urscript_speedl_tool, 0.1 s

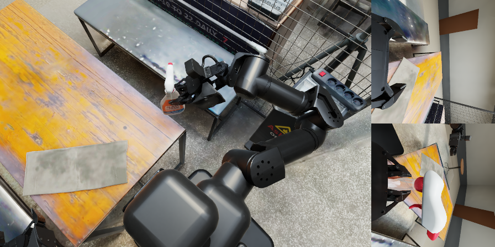R -51 762 403, -85 50 -14, -17 -1 99, 35. L -547 806 -8, -56 25 79, 81 0 58, 105. Camera 954, 0 93 37, 100 0 0

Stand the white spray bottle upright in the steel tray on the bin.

speedl(in_tool([-0.005, 0.014, -0.016, -0.04, -0.01, 0.03]), a=5) # right
rq_move(255) # right
speedl(in_tool([0.000, 0.000, 0.000, 0.00, 0.00, 0.00]), a=5) # left
rq_move(0) # left
